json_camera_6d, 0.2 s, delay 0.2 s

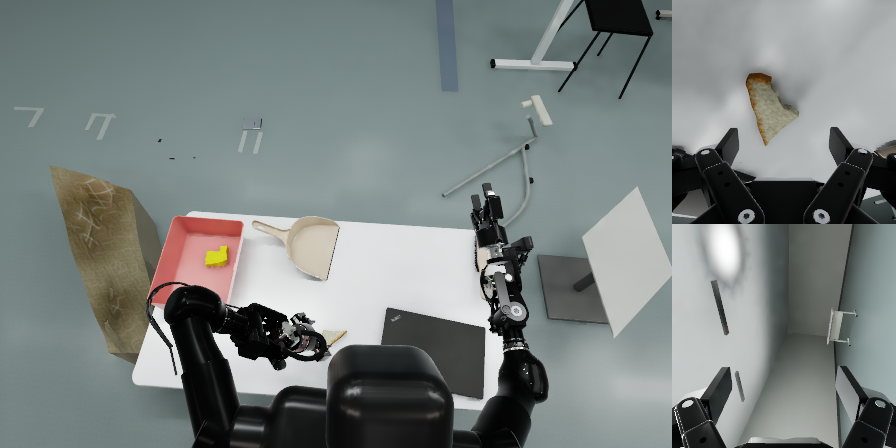R 391 -95 1118, -12 -96 27, -2 27 96, 87. L -45 329 1219, 35 20 92, -56 -74 37, 83. Camera 1278, 2 -49 -87
{"right": {"position": [0.391, -0.095, 1.118], "rotation": [0.992, -0.115, 0.049, -0.016, 0.271, 0.962], "gripper": 0.087}, "left": {"position": [-0.045, 0.329, 1.219], "rotation": [-0.755, 0.638, 0.151, -0.556, -0.745, 0.370], "gripper": 0.083}}

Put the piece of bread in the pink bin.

{"right": {"position": [0.391, -0.095, 1.118], "rotation": [0.992, -0.115, 0.049, -0.016, 0.271, 0.962], "gripper": 0.087}, "left": {"position": [-0.036, 0.338, 1.220], "rotation": [-0.729, 0.667, 0.155, -0.576, -0.720, 0.388], "gripper": 0.084}}
